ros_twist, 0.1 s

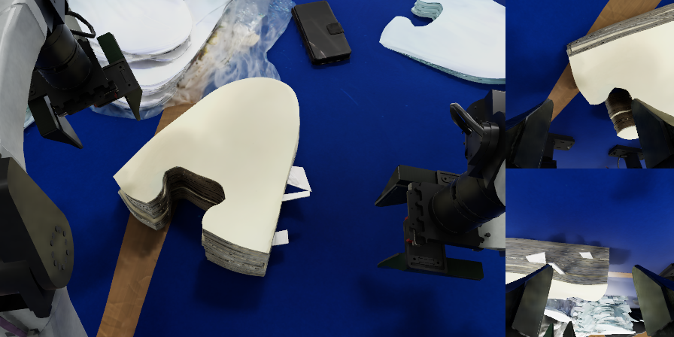R 243 -171 123, 5 22 -97, -100 8 -4, 86. L 381 229 184, 20 0 -98, 47 -88 10, 86. Camera 1 0 711, 50 3 -86, 1 -100 -2

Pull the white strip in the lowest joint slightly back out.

finished: true
